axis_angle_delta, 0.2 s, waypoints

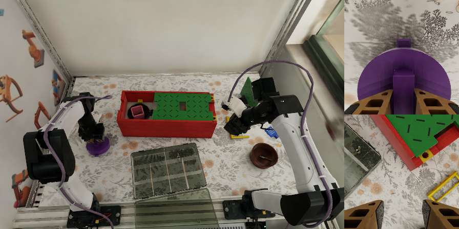R 265 -225 236, 31 38 -87, 77 -64 -1, 39. L 299 324 67, -11 -1 -99, 7 -100 0, 18. Camera -102 16 879, 54 -3 -84, -5 -100 1

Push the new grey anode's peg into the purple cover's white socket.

right position: 0.0 0.0 0.0; rotation: 0.30 0.22 0.93 0.1; gripper: 4.0
left position: -2.0 0.0 -0.6; rotation: 0.01 0.99 0.12 5.3; gripper: 0.0
